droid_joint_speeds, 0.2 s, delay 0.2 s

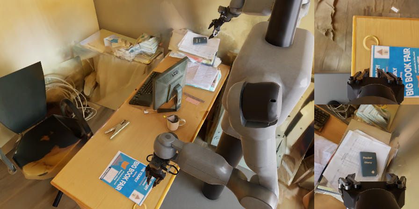R joints 34 -10 -83 69 34 -16 -39, 406 -781 259, 51 -17 -84, 39 -83 40, 89. L joints 84 -80 -35 -115 -85 1 -86, 258 330 52, 11 26 -96, 99 -2 11, 24. Camera 34 668 1024, 34 -60 -72, -87 -49 0

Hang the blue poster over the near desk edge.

[0.00, 0.00, -0.01, 0.00, 0.01, 0.00, 0.01, 0.00, 0.01, 0.06, 0.03, 0.01, -0.04, -0.06, 0.00, 0.74]
